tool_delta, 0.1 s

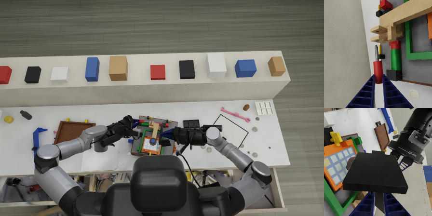R 11 1170 381, -93 36 10, -30 -88 36, 15. L -129 1209 473, 61 60 52, -11 71 -69, 14. Camera 1341, 1 91 42, 100 -1 0

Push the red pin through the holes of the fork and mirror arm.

R498523520485498512485 L500500500500500500486
